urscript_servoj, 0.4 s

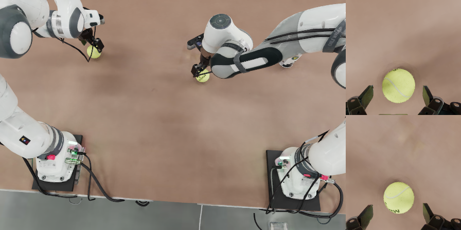R joints 22 24 25 -121 -17 143 22, 394 -104 78, 1 0 -100, 60 -80 0, 85. L joints -32 16 21 -137 -14 152 26, 492 454 60, 0 0 -100, -40 -92 0, 85. Camera -160 24 1071, 31 1 -95, 7 -100 1
servoj([0.3767, 0.4102, 0.4320, -2.1188, -0.2970, 2.4962, 0.3916]) # right
rq_move(3) # right
servoj([-0.5572, 0.2764, 0.3634, -2.3890, -0.2388, 2.6595, 0.4506]) # left
rq_move(0) # left

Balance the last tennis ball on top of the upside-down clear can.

servoj([0.4200, 0.5372, 0.3788, -2.0728, -0.3581, 2.5686, 0.4282]) # right
rq_move(0) # right
servoj([-0.6005, 0.0983, 0.4269, -2.3923, -0.0830, 2.4993, 0.3447]) # left
